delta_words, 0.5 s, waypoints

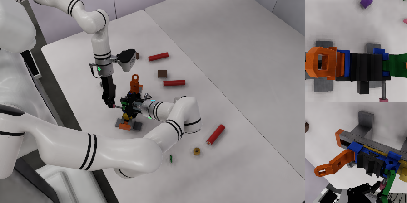R -100 783 542, -60 59 54, -21 54 -82, 8. L -161 842 580, 5 94 -33, -23 -31 -92, 14. Camera 935, 0 82 57, 100 0 0

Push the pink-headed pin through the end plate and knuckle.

R right 0 tipaway 0 close 8 L right 8 near 2 tipaway 0 close 14
